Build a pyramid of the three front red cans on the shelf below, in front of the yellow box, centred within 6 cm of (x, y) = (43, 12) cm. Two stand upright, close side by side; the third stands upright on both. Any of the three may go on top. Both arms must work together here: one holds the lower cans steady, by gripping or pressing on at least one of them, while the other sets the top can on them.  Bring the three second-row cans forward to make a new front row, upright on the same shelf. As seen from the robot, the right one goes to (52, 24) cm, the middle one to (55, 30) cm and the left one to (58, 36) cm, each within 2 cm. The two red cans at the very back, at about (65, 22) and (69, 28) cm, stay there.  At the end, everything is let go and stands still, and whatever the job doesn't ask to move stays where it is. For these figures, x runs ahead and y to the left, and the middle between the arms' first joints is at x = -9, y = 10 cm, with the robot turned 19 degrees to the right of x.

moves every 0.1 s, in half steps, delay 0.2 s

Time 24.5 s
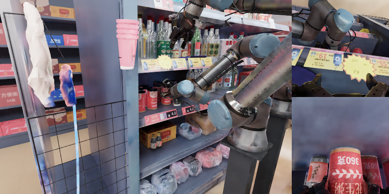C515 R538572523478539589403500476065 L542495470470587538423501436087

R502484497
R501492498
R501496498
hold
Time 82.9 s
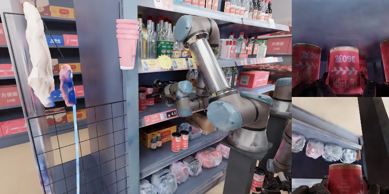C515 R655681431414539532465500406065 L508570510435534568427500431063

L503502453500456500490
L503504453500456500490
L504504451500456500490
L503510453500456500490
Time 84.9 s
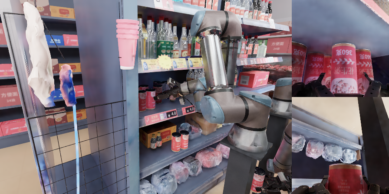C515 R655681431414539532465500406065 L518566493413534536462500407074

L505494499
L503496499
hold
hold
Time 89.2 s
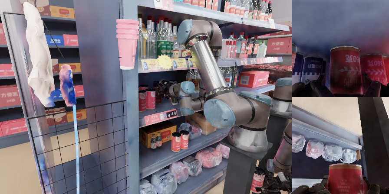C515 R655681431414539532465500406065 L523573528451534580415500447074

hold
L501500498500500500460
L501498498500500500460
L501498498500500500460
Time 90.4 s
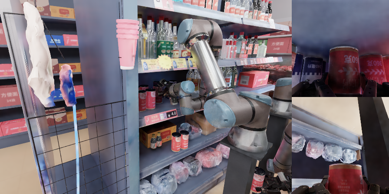C515 R655681431414539532465500406065 L523572527451535580415500448065

L503492499
L502496501
hold
hold
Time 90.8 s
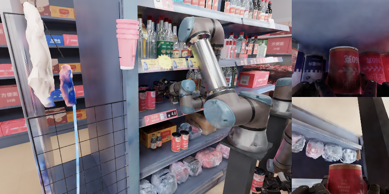C515 R655681431414539532465500406065 L524571527451535580415500448065

hold
L500498488502490501490
L498498476502480501490
L500498465502470501490
L500500458500464500490
L500500453500460500490
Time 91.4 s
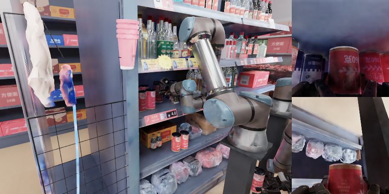C515 R655681431414539532465500406065 L524570525447534577418500443065

L499500451500458500490
L499500451500458500490
L500502449500458500490
L500502449500458500490
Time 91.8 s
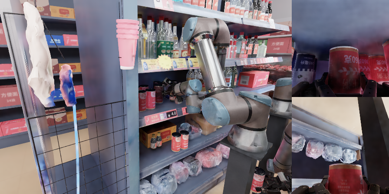C515 R655681431414539532465500406065 L524570520435534567428500430065

L500502449500456500490
L500504449500456500490
L500504449500456500490
L499510451502458501490
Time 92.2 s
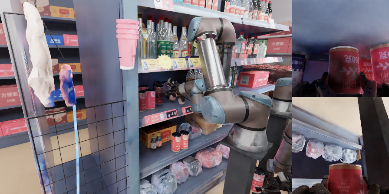C515 R655681431414539532465500406065 L524571514424535555442500419065

L501516452502460501490
L499514462501470503490
L501510475499480502490
L500506484499488502490
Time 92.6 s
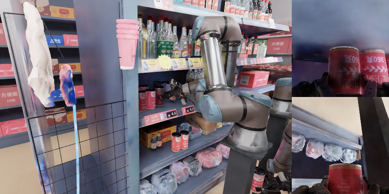C515 R655681431414539532465500406065 L524572508415534541457501410065

L500502493500494500514
L500502496500496500510
L499500497500498500510
L499500497500500500510
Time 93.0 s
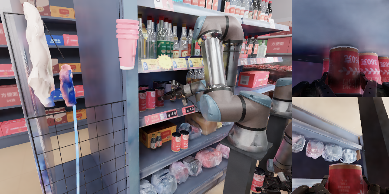C515 R655681431414539532465500406065 L524572507413534537461501408065

L517488491498500499507
L534476486
L559458475500500500513
L580444469500500500513
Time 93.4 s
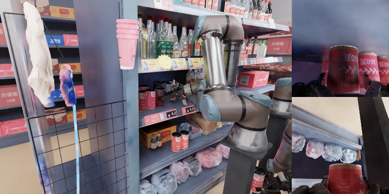C515 R655681431414539532465500406065 L525572506413534536462501407074

L566454472500500500513
L547468479500500500513
L527482486
L513492494
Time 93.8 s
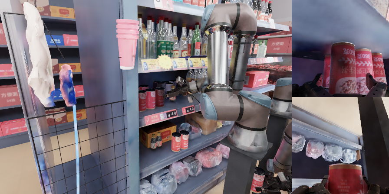C515 R655681431414539532465500406065 L533566503413534536462501407087

L507496497
hold
hold
hold
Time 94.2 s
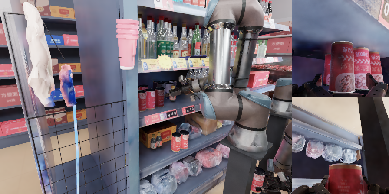C515 R655681431414539532465500406065 L535565502413534536462501407087

hold
hold
L511506509498506499500
L545522534492520493500
L598542566486540485500
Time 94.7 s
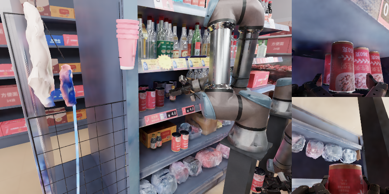C515 R655681431414539532465500406065 L535565502413534536462501407087

L667564598477566477500
L739580618469592470500
L706566596473578475500
L756568591472596474500
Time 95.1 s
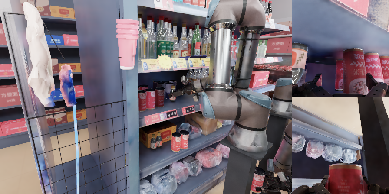C515 R655681431414539532465500406065 L548570511424543549445498416087

L694546561480572483500
L748546553476590481500
L792544538476606481500
L744534525480588486500
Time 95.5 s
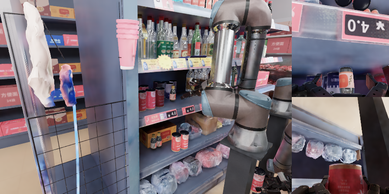C515 R655681431414539532465500406065 L576577521450556566419497441087

L771528504483598485500
L769520484487598487500
L711512480490578489500
L693510469491574492500
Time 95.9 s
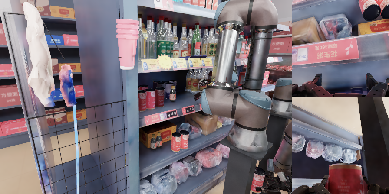C515 R655681431414539532465500406065 L608582524483564575402500478087

L647504469494556494500
L603502476496540495500
L563502484497524498500
L534500490498514499500
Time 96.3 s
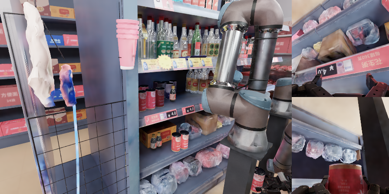C515 R655681431414539532465500406065 L630583521507567574400503507087

L516500496500506500500
L508500498
hold
hold
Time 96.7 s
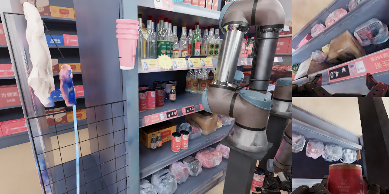C515 R655681431414539532465500406065 L634583520512567573401504513087

hold
L500506500
L502520504497502501500
L509542508493504503500
L516570512490508505500
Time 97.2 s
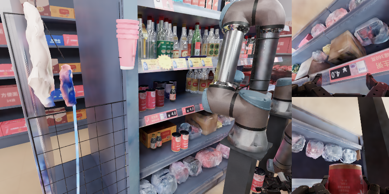C515 R655681431414539532465500406065 L635583520512567573401503513087

L521600515483510509500
L524632514480514509500
L522664511477516512500
L519690504474518512500
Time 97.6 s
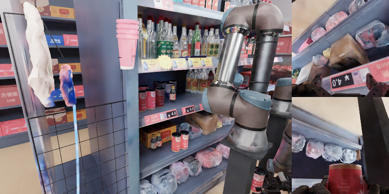C515 R655681431414539532465500406065 L637592521512571569401501516087

L510714492472518511500
L502730478470518510500
L491740460469520509500
L482742445470520508500
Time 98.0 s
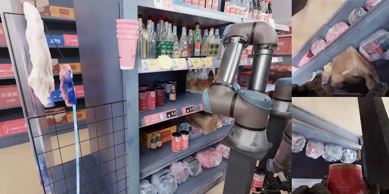C515 R655681431414539532465500406065 L639616521513579560403499524087

L472738430471518506500
L464724420472518504500
L461704414475516503500
L460676415477514503500
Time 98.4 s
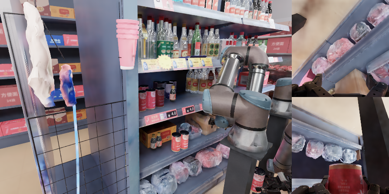C515 R655681431414539532465500406065 L637644515515586549405499532087

L465642423483510501500
L473602440487508502500
L482564461493504500500
L490536478
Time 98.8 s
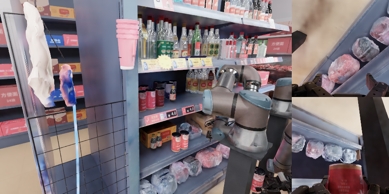C515 R655681431414539532465500406065 L633665505517590540407501537087

L495518490
L498510496
L498504499
hold
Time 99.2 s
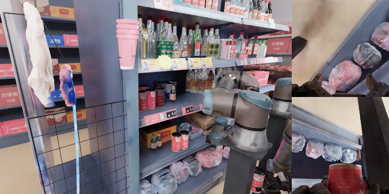C515 R655681431414539532465500406065 L631669502517591538407501538087

hold
L496502500
L486502501498500496500
L469504500496498495500
L449504500495496490500
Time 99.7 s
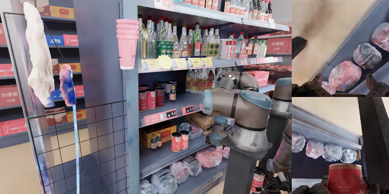C515 R655681431414539532465500406065 L631669502517591538407502538087

L428504496494494487500
L409502496497492482500
L392498493499492478500
L376494489503490476500
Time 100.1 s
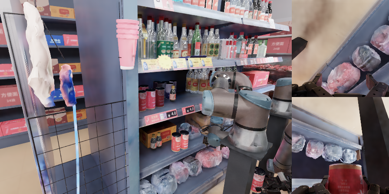C515 R655681431414539532465500406065 L624670502520591536407506536087

L363490483507488474500
L354484475512488472500
L348476469518486471500
L344468464525484471500
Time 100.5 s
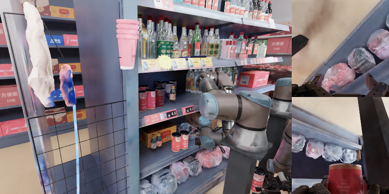C515 R655681431414539532465500406065 L609670500528588538407516532087

L342460456530484474500
L343454450535482477500
L347448443539482482500
L354446440540482487500
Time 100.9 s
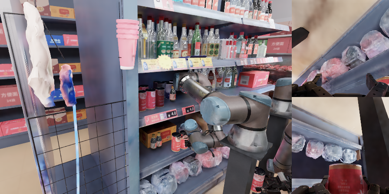C515 R655681431414539532465500406065 L590666496535580549407524528087

L365444437540482491500
L379448437538482495500
L397452443534484497500
L418460450529486499500
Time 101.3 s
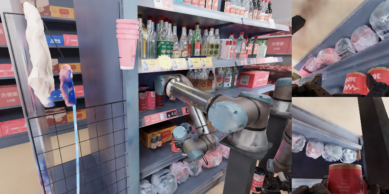C515 R655681431414539532465500406065 L573659489535568564406525525087

L441470462521490501500
L462480475513494501500
L479488485507496500500
L489494491
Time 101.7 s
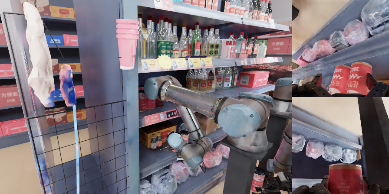C515 R655681431414539532465500406065 L563655483532560573405522523087

L495496497
hold
hold
hold
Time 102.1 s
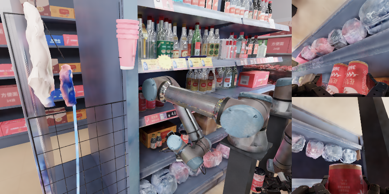C515 R655681431414539532465500406065 L562654482531559574405522522087

hold
L487508541506508513500
L469518621518522536500
L464522665523528547500
L470518647522524541500
L480510607516516528500
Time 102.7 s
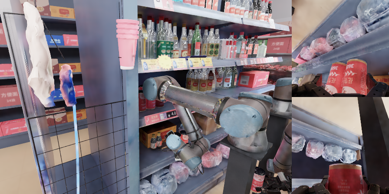C515 R655681431414539532465500406065 L560656490530559575405514527087

L491504562509510517500
L496502530505504508500
L498502515
L500500507
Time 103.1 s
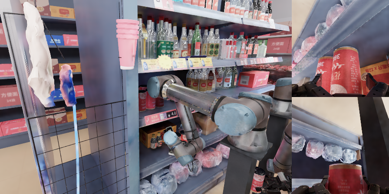C515 R655681431414539532465500406065 L557657502529557577406501534087

hold
hold
hold
L500502496
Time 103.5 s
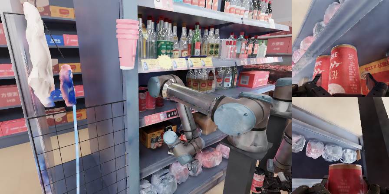C515 R655681431414539532465500406065 L557657504528557577406500535087

L500502496
L500502496
hold
hold
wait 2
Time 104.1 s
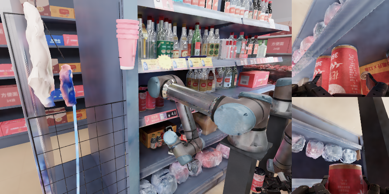C515 R655681431414539532465500406065 L557657503529557577406500535087

hold
L499500502500500500460
L499500502499500502460
L499500502499500502460
hold
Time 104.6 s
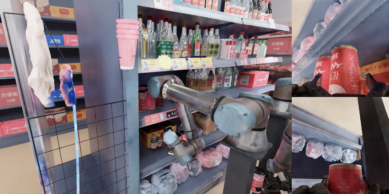C515 R655681431414539532465500406065 L557657503529557577406501535087

L501500503500500500460
L499500502500500500460
L499500502500500500460
L499500502500500500460
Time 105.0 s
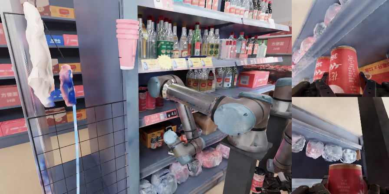C515 R655681431414539532465500406065 L557657503528558577406500535063

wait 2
R491494504501502498490
R464476513500506496490
R423450531498514492490
R375414556496520488490
R332380588494528487490
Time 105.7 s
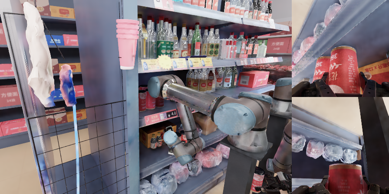C515 R652680432415540533464501407065 L557657503528558577406500535063

R301346630492532486490
R340372611493526489490
R335354646493526491490
R339336678494526494490
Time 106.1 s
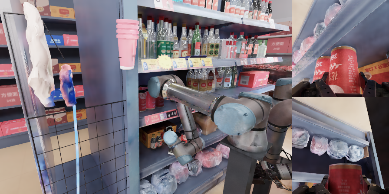C515 R632666443422546542453501412065 L557657503529558577406500535063

R375368649496520495490
R377350678497520498490
R392342694498520499490
R420374657500516500490
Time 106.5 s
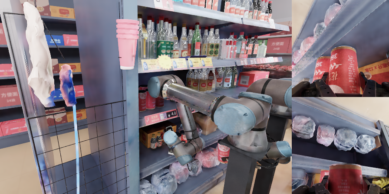C515 R615649461427549548445500417065 L557657503529558577406500535063

R432372664501516503490
R449384651501514503490
R463404627501510503490
R476430591501508503490
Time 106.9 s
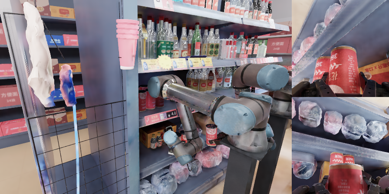C515 R605633482431549553439500421065 L557657503529558577406500535063

R486456555
R492476528
R496488514
R499494506
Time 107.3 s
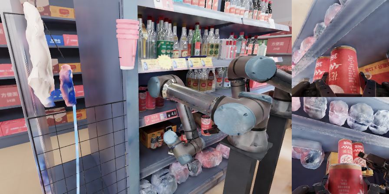C515 R602625492432548556436500423065 L557657503529558577406500535063

R499496502
hold
hold
hold
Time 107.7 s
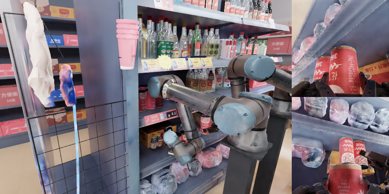C515 R602624493432548556436500423065 L557657503529558577406500535063

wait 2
R476508504500498500490
R417526522502492504490
R340542548505488508490
R278554581507482511490
R310544575508486510490
R305536591510484511490
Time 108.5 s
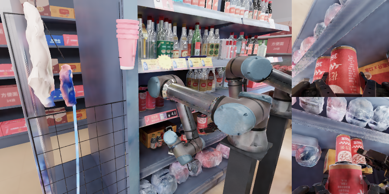C515 R589627496429546554439499421065 L557657503529558577406500535063

R343524583511488509490
R387516563508492507490
R430512542505494503490
R464508525
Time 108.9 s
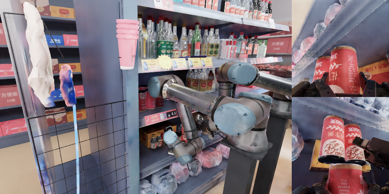C515 R567631506424540551444499417065 L557657503529558577406500535063

R483506513
R493506508
R498506503
R499506502
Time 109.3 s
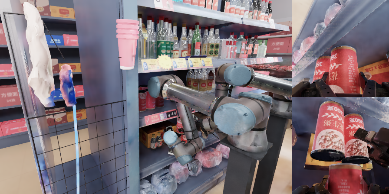C515 R563631509423539551445500416065 L557657503529558577406500535063

R502504501
hold
hold
R501502498
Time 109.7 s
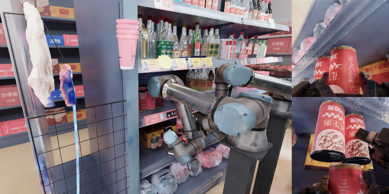C515 R562632509423539550445500416065 L557657503529558577406500535063

R502506497501502503490
R502508497
R502508497
R501506498
hold
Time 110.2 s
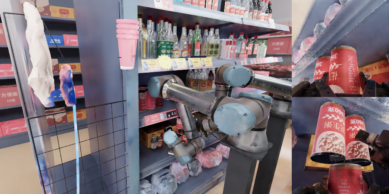C515 R563633509423539551445500417065 L557657503529558577406500535063

R498500499500500500524
R498498499500500500524
R498498499500500500524
R498498499500500500524
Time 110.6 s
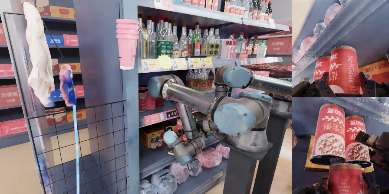C515 R563633509423539551444500417065 L557657503529558577406500535063

R509490493500500500522
R520482486500500500506
R539466474
R557454464
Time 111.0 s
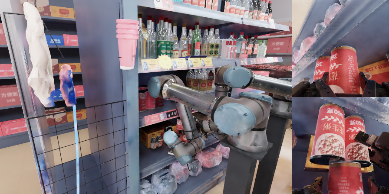C515 R563633508423539551444500417088 L557657503529558577406500535063

R570442453
R580436448
R577438450
R572442454
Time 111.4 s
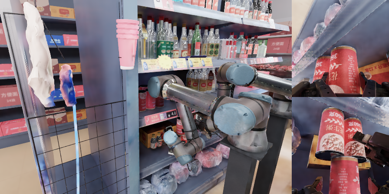C515 R570627504423539551444500417088 L557657503529558577406500535063

R553458466
R534472478
R519484488
R510490495
